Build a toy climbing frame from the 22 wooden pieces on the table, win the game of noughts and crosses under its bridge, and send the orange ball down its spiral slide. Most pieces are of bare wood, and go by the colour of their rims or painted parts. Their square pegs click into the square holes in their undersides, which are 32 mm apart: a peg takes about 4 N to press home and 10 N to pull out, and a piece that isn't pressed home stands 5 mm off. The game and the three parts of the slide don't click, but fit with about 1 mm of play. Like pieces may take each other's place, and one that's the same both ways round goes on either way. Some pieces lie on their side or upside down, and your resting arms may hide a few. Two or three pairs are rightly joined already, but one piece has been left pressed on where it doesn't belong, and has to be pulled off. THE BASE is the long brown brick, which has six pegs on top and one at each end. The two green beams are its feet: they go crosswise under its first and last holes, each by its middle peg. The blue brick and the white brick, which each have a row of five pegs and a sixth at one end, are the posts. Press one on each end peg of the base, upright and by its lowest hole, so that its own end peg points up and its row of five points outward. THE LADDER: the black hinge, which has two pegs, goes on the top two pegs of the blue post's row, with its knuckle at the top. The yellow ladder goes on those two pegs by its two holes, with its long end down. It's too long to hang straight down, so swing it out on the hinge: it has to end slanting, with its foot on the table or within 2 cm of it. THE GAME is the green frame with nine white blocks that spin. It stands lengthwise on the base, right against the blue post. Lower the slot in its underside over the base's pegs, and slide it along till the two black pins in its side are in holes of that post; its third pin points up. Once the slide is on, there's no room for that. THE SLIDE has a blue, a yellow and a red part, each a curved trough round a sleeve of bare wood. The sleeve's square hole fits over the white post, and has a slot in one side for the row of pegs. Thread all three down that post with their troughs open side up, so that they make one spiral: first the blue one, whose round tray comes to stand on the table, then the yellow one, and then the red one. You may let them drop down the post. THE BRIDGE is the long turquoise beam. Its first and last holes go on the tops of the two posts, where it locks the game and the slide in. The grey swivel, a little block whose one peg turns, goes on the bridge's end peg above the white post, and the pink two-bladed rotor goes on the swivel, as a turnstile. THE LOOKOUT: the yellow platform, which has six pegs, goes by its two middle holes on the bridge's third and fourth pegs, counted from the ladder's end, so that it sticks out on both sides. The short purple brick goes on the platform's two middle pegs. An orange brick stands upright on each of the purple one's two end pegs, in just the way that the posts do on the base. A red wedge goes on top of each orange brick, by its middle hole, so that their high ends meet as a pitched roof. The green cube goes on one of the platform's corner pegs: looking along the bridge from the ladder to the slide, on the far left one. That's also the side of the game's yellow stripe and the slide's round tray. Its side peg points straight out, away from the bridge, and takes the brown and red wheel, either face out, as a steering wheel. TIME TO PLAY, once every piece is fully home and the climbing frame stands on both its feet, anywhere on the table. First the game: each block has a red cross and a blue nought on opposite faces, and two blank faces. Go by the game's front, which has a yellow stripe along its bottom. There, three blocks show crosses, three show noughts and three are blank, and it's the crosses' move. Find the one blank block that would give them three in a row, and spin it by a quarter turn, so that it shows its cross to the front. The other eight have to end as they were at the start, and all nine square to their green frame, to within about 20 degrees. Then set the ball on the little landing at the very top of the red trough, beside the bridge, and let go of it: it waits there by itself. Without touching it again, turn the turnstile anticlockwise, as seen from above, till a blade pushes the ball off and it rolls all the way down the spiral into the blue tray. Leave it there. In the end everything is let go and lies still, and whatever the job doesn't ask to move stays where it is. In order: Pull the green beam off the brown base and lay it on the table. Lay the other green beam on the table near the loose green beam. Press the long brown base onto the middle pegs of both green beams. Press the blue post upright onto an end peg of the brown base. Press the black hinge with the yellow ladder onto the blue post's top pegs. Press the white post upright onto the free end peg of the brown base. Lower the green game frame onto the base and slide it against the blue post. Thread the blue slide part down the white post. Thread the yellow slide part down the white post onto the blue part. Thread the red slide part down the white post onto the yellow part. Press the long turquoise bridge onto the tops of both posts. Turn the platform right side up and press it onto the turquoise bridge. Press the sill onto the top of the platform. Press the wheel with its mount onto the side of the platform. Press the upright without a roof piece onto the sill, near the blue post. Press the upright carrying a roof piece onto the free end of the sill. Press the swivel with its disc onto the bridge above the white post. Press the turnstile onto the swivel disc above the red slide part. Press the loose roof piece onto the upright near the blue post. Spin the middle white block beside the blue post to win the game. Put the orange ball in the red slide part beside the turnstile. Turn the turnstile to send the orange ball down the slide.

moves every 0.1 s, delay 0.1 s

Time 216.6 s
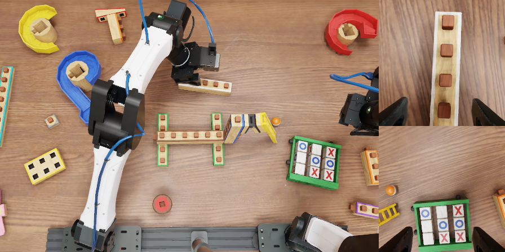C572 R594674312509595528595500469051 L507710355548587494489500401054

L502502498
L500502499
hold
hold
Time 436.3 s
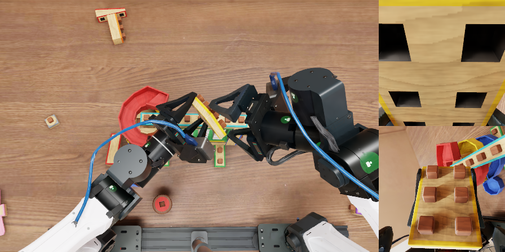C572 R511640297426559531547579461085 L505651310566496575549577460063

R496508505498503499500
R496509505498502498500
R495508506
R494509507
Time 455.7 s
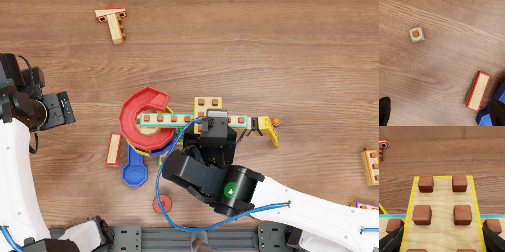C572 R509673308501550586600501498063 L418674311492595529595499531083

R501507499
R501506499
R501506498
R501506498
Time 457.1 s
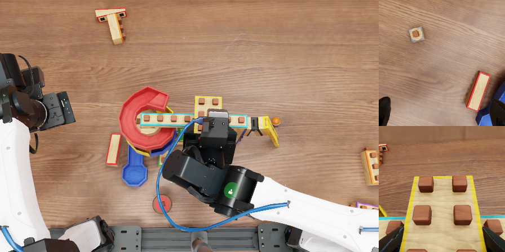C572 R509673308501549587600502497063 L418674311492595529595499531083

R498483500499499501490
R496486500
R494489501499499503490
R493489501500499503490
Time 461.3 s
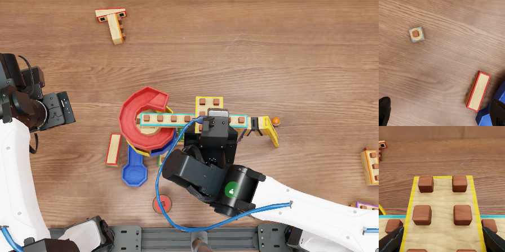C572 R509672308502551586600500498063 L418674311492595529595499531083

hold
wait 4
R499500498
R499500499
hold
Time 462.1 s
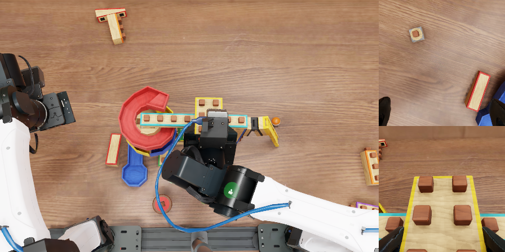C572 R509673307502551586600499498063 L418674311492595529595499531083

hold
hold
hold
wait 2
R501500500
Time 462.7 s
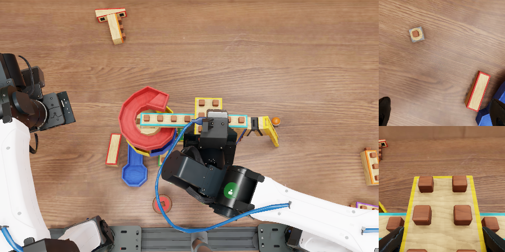C572 R509673307501551586600500498063 L418674311492595529595499531083

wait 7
R501500501
hold
hold
R501501500
hold
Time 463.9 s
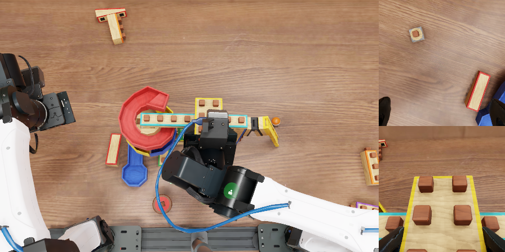C572 R509673307502551586600500498063 L418674311492595529595499531083

R500502500
hold
R500504500
R501507500
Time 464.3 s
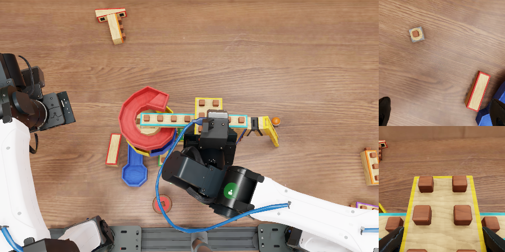C572 R509673307501551586600501498063 L418674311492595529595499531083

R501507500
R501506499
R500505498
R500505498
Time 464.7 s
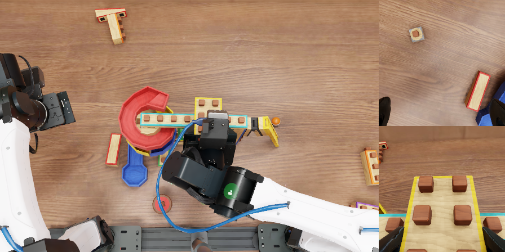C572 R509674308501550587600501498063 L418674311492595529595499531083

R501505499
R501505499
R501505499
R501505499
R501505499
R500503499
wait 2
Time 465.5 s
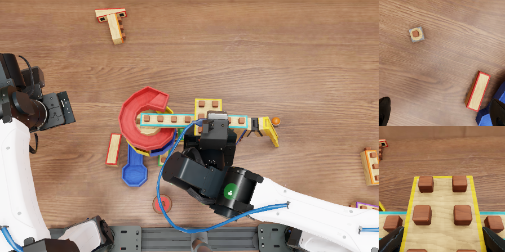C572 R509675307501551586600501498063 L418674311492595529595499531083

R499515497495497498490
R497529494490495497490
R497539489486494495490
R497548485482493493490
R496550484481492494490
R497552482480492494490
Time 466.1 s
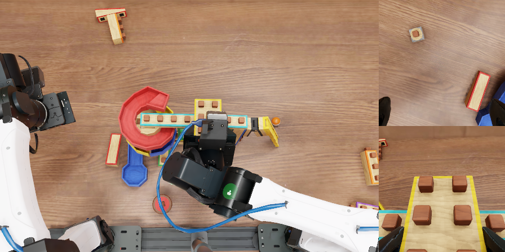C572 R509675307501550586600501498063 L418674311492595529595499531083

R497550482480492494490
R497548483481491493490
R497536487485493495490
R496527490489494496490
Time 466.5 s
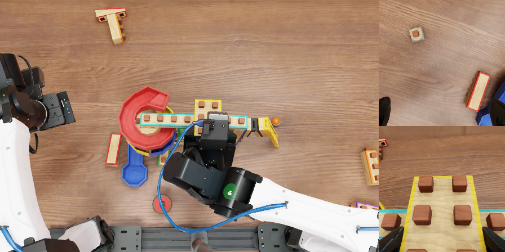C572 R509676307501551586600503498063 L418674311492595529595499531083

R496518494492496497490
R496510498496497498490
R495499501499499500490
R495488504503500503490
R496492503502500502490
R497496502500499499490
R498499501
R498499500499499498490
R499499500
R498499501
R497499501
R497499501
R497499501
R497499501
R497499501
R498498501
R498499501
R498499501
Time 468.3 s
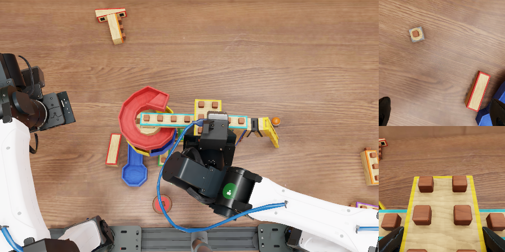C572 R509676307501551586600503498063 L418674311492595529595499531083

R498499501
R498499500
hold
hold
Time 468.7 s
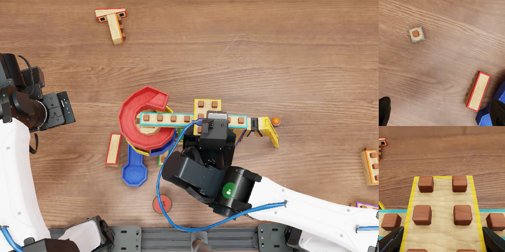C572 R509676308501551586600502498063 L418674311492595529595499531083

R499499500500499500523
R499500500500499499523
R499499500500499500519
R501495501502502504500
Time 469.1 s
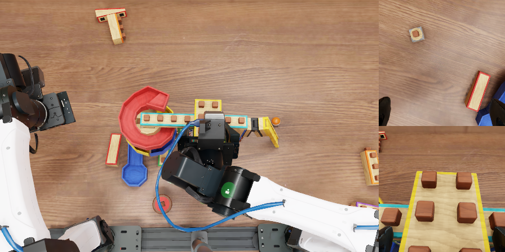C572 R508677307501553585600497501085 L418674311492595529595499531083

R501496501502502504500
R501496500502502504500
R501496500502502504500
R501496500502502504500
R502497500501502503500
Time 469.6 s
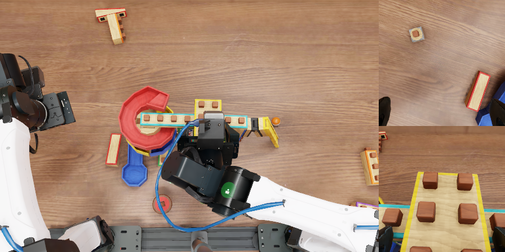C572 R508677307500552585600498501085 L418674311492595529595499531083

R503497500501502502500
R502498500
R502499500
hold
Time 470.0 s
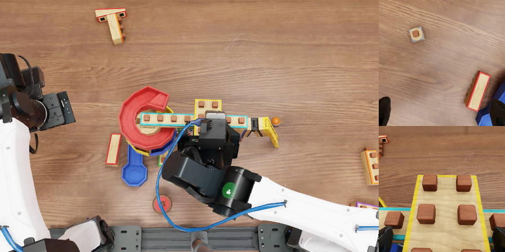C572 R508676307500552585600501499085 L418674311492595529595499531083

hold
hold
hold
hold
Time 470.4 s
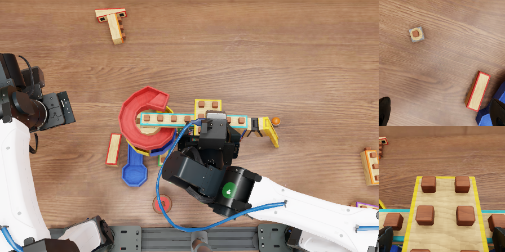C572 R508676308501551586600501499085 L418674311492595529595499531083

R500488491501500502500
R498474483503501505500
R497467478503501509500
R496463478503502512500
R513463488498505517500
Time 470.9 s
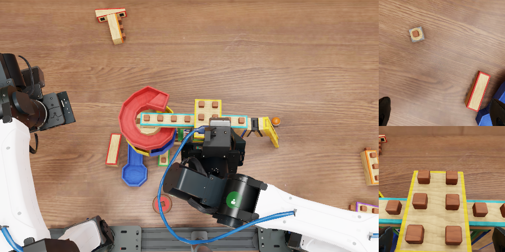C572 R511671301501552585600499499085 L418674311492595529595499531083

R527462498494507523500
R534471503493508522500
R535484505492507517500
R530498504491505511500
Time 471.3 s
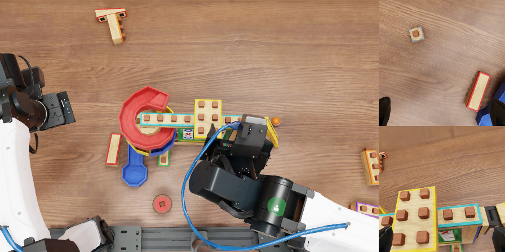C572 R522660300499554584598517490085 L418674311492595529595499531083

R530510507491507505500
R531519510492509501500
R529524512492510498500
R531523511492511498500
